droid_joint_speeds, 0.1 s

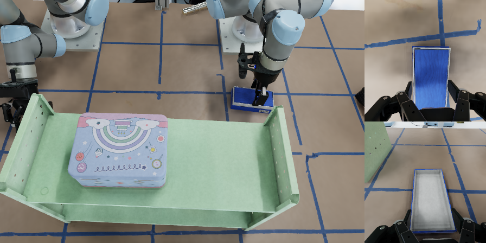R joints 56 -56 152 -226 -65 -28, 492 -404 15, 71 3 -70, 5 -100 0, 76. L joints -75 -85 -142 -42 91 111, 355 331 47, 0 0 -100, -99 11 0, 72. Camera 889 38 807, -49 5 -87, 1 100 5

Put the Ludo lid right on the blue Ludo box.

[0.00, -0.52, 0.03, 0.49, 0.00, 0.01, 0.59, -0.01, 0.28, 0.13, -0.41, -0.01, -0.01, 0.18]
